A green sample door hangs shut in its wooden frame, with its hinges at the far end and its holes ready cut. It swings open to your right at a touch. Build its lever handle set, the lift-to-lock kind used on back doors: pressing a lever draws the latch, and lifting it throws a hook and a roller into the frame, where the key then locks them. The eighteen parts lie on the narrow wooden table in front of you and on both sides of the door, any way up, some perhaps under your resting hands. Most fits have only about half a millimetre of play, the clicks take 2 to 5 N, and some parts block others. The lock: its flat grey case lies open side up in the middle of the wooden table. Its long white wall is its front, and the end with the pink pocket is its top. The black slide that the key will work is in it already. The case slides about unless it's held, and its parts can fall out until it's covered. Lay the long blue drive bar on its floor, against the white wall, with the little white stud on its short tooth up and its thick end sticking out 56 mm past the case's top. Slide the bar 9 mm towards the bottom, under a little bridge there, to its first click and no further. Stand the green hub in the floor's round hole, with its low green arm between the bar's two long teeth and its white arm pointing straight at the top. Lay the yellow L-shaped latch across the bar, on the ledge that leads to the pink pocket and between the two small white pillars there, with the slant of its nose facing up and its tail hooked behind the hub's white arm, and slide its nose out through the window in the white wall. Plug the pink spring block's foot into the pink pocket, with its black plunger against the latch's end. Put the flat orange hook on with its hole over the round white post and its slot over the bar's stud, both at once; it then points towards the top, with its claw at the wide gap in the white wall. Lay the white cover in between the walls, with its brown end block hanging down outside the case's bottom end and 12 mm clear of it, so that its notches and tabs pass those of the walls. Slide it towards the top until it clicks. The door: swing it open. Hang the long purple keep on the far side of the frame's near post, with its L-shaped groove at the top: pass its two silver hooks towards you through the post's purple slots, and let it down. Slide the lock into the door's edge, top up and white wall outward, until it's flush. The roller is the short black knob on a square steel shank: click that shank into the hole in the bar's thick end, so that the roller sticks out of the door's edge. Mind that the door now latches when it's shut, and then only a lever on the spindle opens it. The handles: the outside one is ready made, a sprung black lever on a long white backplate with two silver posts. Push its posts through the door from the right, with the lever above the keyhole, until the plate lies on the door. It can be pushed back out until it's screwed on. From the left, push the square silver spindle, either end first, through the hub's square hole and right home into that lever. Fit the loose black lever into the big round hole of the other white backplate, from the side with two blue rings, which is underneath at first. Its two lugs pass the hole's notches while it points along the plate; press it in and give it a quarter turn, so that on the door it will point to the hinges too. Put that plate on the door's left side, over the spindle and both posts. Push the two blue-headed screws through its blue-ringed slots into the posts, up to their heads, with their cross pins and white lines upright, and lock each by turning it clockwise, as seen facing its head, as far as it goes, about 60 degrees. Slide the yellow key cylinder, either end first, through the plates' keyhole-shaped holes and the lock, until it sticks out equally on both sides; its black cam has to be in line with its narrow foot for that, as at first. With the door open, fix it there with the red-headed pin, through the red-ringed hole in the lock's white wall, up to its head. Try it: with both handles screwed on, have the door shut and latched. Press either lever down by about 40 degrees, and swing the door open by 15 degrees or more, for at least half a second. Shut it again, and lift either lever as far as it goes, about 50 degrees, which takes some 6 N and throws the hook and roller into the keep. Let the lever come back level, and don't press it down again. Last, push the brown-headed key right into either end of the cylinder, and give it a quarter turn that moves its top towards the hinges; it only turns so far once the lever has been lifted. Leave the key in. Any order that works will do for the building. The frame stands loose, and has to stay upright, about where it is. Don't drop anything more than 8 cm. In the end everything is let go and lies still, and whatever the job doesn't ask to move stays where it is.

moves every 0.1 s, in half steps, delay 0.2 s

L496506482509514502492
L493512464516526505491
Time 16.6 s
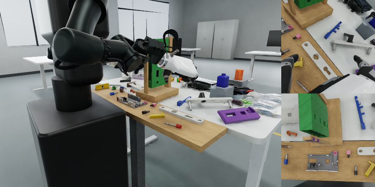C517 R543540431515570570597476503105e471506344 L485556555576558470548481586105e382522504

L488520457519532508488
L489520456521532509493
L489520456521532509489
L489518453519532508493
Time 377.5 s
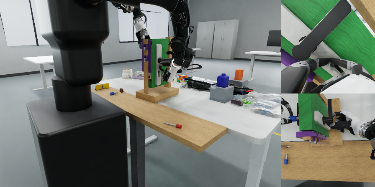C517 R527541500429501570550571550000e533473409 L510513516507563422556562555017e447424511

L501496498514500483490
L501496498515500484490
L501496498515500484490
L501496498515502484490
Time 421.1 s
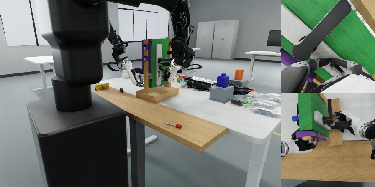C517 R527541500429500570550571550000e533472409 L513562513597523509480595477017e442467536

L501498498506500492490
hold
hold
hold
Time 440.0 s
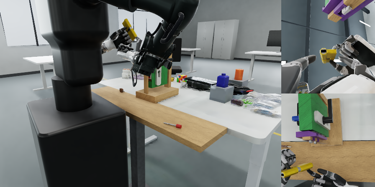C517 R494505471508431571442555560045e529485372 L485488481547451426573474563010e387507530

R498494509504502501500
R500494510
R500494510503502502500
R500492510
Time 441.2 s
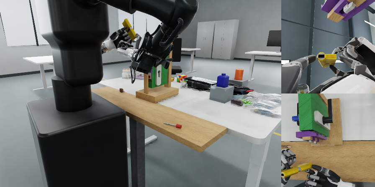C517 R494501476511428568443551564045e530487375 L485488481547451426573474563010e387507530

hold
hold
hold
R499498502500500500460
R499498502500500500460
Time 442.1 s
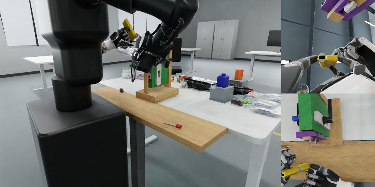C517 R494500477511428568443551564037e530486376 L485488481547451426573474563010e387507530

hold
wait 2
L500502500498500499521
L500500500498500499521
L500502500500500500512
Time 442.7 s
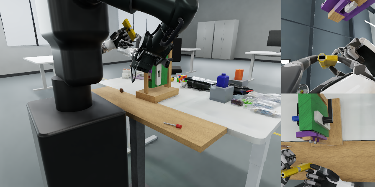C517 R494500477511427568443551564037e530486376 L485488481546451426573474563010e387507530

L500500503500500500505
hold
hold
hold
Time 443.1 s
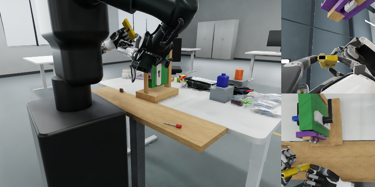C517 R494500476511427568443551564037e530486376 L485488481546451426573474563019e386507530

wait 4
L494506508
R500500500 L489512517
L483522528
L480524532
L494536546496500515505
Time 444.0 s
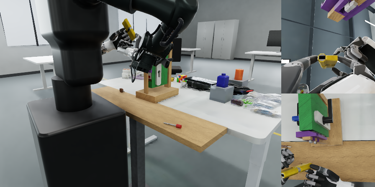C517 R494500476511427568443551564037e530486376 L484489483545450426573474563019e384506530

L509544553492502527505
L522542550488502534507e474484500
L528538545487504536506e480488500
R522518495493504492490 L523530539489502530507
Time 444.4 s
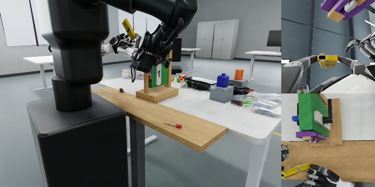C517 R494500476511427568443551564037e530486376 L484497492551453428577486563021e378504528

R544538489487508487490 L519526530493502525506
R558548485484512482490 L519520528491504524505
R539530490490508490490 L512510517494504513500
R540528488489508489490 L512510517497502513506
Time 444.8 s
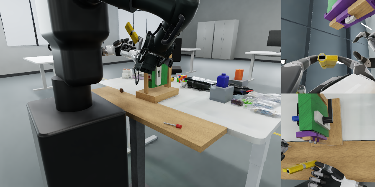C517 R499505475510431571448558563037e530485374 L489503500559459430578508562025e376501530

R550536486486508486490 L519522525494502521506
R560544481484510482490 L521522529493504522505
R562542480482508481490 L522522530491504524506
R560544479479506481490 L522524533493504525506
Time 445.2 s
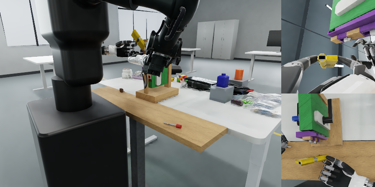C517 R507512472508437577457567560037e530481371 L492507505563464431578522559027e377498533

R557538479481506482490 L521522529493504522505
R556540478481504482490 L522522530493502522506
R556544478480500480490 L522524533493502525506
R553540481482500481490 L521520532494504523505
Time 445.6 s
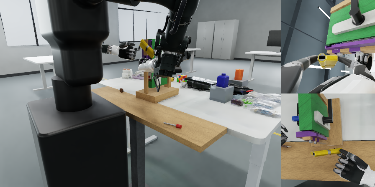C517 R518521468505448585467580551037e530477368 L496512511567470432574539555030e380495536

R552538485481500482490 L522520530493504522506
R554544486481500482490 L524524531491502524505
R551540490482500484490 L522522530493502522500
R551540494481500485490 L521520529493504522500
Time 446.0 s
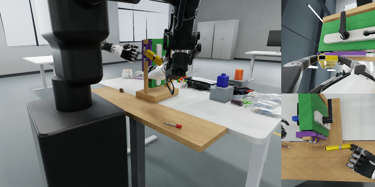C517 R527530465498460592477589539037e531474368 L500517517570478432566555551033e384493539

R554540499480500484490 L522522530491504524500
R557540502481500482490 L522522530493504522500
R556538513481502485490 L525524530491504524500
R557536522478504485490 L525526533492502527500
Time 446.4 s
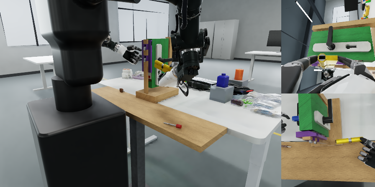C517 R538539463495474596487596525037e532473370 L504522523572486432557569545033e390491542

R550528527481504488490 L525520530493502522500e549472518
R531518545481504488490 L523520529493504522500e552466518
R512514556481504492490 L521522529495504522500
R501502557484502495490 L519516525494502518500
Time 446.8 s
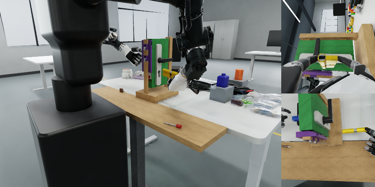C517 R548547466497490599497599510037e534473377 L509527529572493431545581539034e400489544

R500500546488502496490 L514514518494502513500
R493498535495500496490 L508508509498502509500e527470508
R486498527 L503502502e514466511
R487496520498500499490
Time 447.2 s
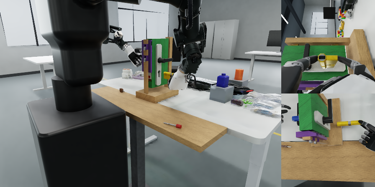C517 R549549475499501600500600499037e535473384 L512531534571499430536587535034e408486545

R489496517
R492494517
R492496514 Le505476507
R493496512 Le507470508
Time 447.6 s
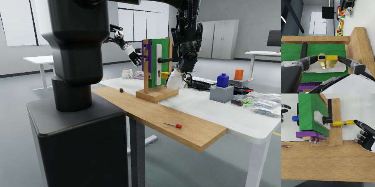C517 R547550478499503600501600497037e536473386 L512531534571500429535587535034e409482547

R493496512500500500490
R496496512
R498494509
R501496506 Le505484504
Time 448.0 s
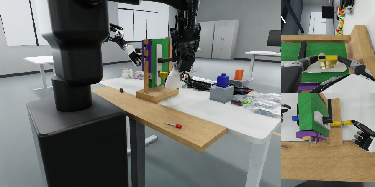C517 R545550480499503600501600497037e536473387 L512530534571500429535587535034e410479547

R502496504 Le505484504
R502496504
R503496502
R502496504
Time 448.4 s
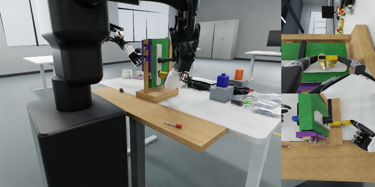C517 R545550480499503600501600497037e536473388 L512531534571500429535587535034e411478548

R503496502
R502498501
hold
hold
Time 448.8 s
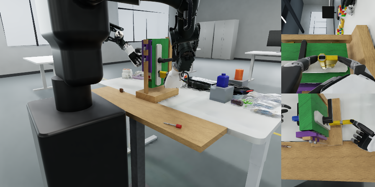C517 R545549481499503600501600497037e536473388 L512531534571500429535587535034e411477548

R498500503
R495500506
R490500510
R490500510
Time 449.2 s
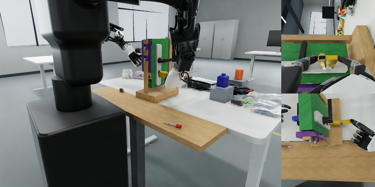C517 R545549481499503600501600497037e536473388 L512531534571500429535587535034e411477548

R491500508
R492500507
R493500505
R493500505
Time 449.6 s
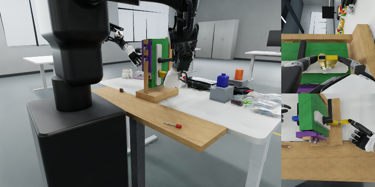C517 R544549483500503600501600497037e536473389 L512531534571500429535587535034e411477548

R492500507
R488498509
R488498509
R484500510
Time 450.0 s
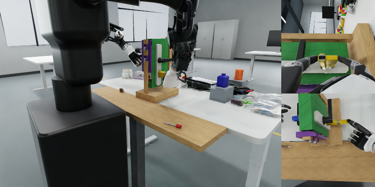C517 R543549483500503600501600497037e536474389 L512531534571500429535587535034e411477548

R483500512
R491500505
R492500504
R492500504
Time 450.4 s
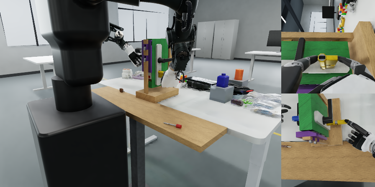C517 R541549485500503600501600497037e536474390 L512531534571500429535587535034e411477548

R489500507
R488500509
R487500510
R487500510
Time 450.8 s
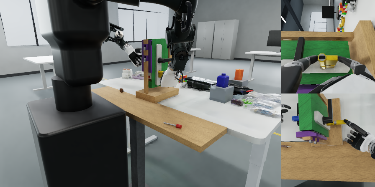C517 R540549486500503600501600497037e535474391 L512531534571500429535587535034e411477548

R487500510
R488500509
R488500509
R488500509
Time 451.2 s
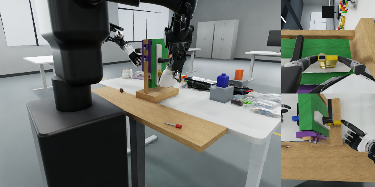C517 R539549487500503600501600497037e535475392 L512531534571500429535587535034e411477548

R488500509
R487500510
R488498509
R488498509
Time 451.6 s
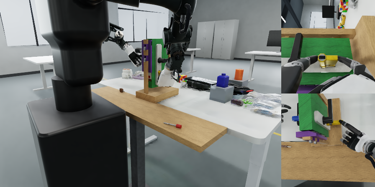C517 R537549489500503600501600497037e535475393 L512531534571500429535587535034e411477548

R488500509
R487500510
R487500510
R488500509
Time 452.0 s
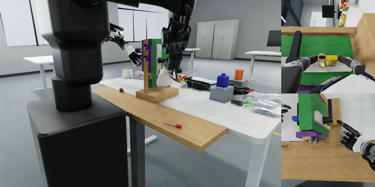C517 R536549491500503600501600497037e535475394 L512531534571500429535587535034e411477548

R488500509
R489500507
R489500507
R491500505
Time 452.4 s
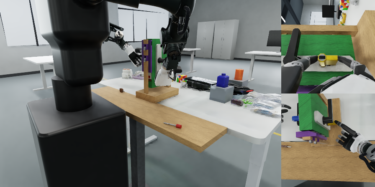C517 R534549492500503600501600497037e535476395 L512531534571500429535587535034e411477548

R491498505
R492500504
R491500505
R489500507
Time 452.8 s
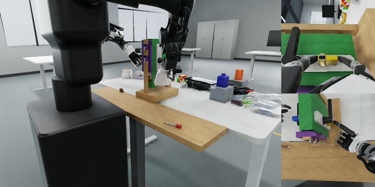C517 R533549493500503600501600497037e535476396 L512531534571500429535587535034e411477548

R488500509
R488500509
R487500510
R488500509
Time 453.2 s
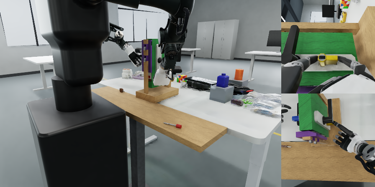C517 R532549494500503600501600497037e535477397 L512531534571500429535587535034e411477548

R488500509
R488500509
R487500510
R488500509
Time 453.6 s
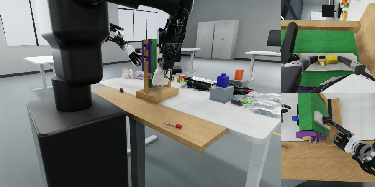C517 R530549496500503600501600498037e534477398 L512531534571500429535587535034e411477548

R489500507
R493500502
R494500501
hold
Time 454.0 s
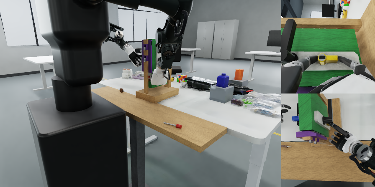C517 R529549497500502600501600498037e534477399 L512531534571500429535587535034e411477548

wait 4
R497500500
R500500500
R500500500500498500514
R500500500500500500510
R500500500500500500509
hold
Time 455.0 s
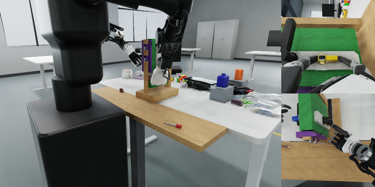C517 R529549497499503600501600497037e534477399 L512531534571500429535587535034e411477548

hold
hold
R500500497500500500513
R501500496500500500513
R504500495500500500509
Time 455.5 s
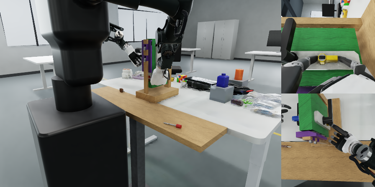C517 R528549497499502600501600498039e534477399 L512531534571500429535587535034e411477548

R504500495500500500505
R505502497
R504502498
R504502498
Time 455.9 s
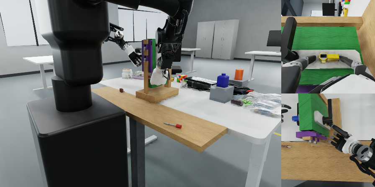C517 R528549497498502600500600498045e534477399 L512531534571500429535587535034e411477548

R504502498
R504502498
R502502497
hold
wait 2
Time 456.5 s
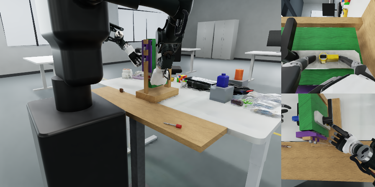C517 R528549497499502600501600498045e534477399 L512531534571500429535587535034e411477548

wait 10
R500500487 L518500484
R501500473 L534500466
R504504452499494492500 L525498471
R507508439498488483500 L507500491
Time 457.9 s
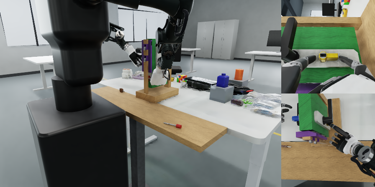C517 R528549495498502600501600498045e535477397 L514531533571500430534587535034e412477547

R511510440499482476500 L500502500e508480503
R512512449499478472500 Le508476503
R513512454499478472496
R512510456499476472500
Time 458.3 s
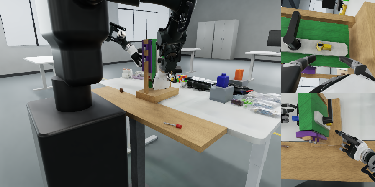C517 R529552484487505599515599497045e535474391 L516531530571500430535587535034e415477547

R512510456498476470500
R512510456498476470500
R511510457499476472500 Le506480502
R512512456499476472500 Le509478502
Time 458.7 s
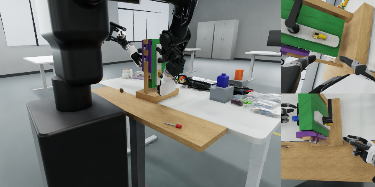C517 R530555474471511595536593500045e536471387 L516531530571500429535587535034e415475547

R510512455499476472496
R512512456498476470500
R512512456498476470500
R511512457499476472500e497496478
